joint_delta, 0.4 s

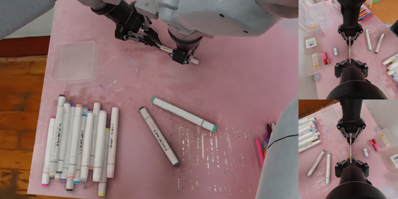R joints 18 79 -105 64 87 -29 -9, 487 -22 14, 7 18 -98, 91 -42 -1, 8. L joints -4 -79 77 -32 -23 -14 56, 520 51 14, -17 -37 -91, -91 42 -1, 8. Camera 152 -201 855, 26 29 -92, 8 -96 -28

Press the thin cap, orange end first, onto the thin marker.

R504504492501506505502528 L498503501491499506498528
